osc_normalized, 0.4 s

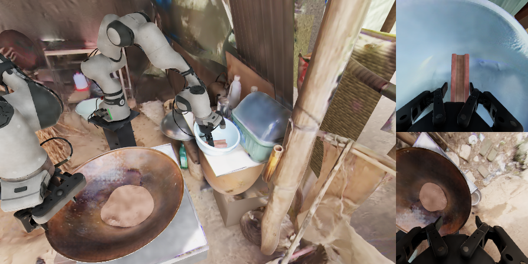R 502 -371 359, -9 0 -100, 6 -100 0, 89. L 645 322 132, 17 14 -98, 63 -78 -1, 64. Camera 993 -462 907, -37 68 -63, 88 48 0

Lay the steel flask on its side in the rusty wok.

[0.000, 0.000, 0.000, 0.000, 0.000, 0.000, -1.00, 0.004, 0.002, 0.377, -0.008, -0.012, 0.001, -0.51]
